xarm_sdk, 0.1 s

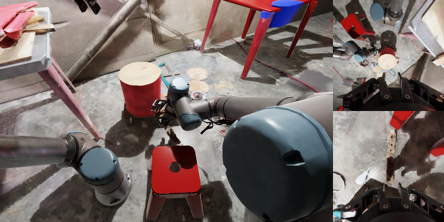R 362 211 60, 11 17 -98, -85 53 0, 47. L 260 418 601, 47 0 -88, 0 100 0, 40. Camera -123 6 733, 62 28 -73, 42 -91 0
right.set_servo_cartesian([361.9, 211.4, 59.9, 179.9, 11.7, -122.0])
right.set_gripper_position(453)
left.set_servo_cartesian([259.7, 418.1, 601.2, 179.8, 27.9, 180.0])
left.set_gripper_position(391)

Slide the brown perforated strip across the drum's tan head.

right.set_servo_cartesian([360.4, 209.7, 55.8, 180.0, 11.3, -122.0])
right.set_gripper_position(451)
left.set_servo_cartesian([259.7, 418.1, 601.2, 179.8, 27.9, 179.9])
left.set_gripper_position(389)
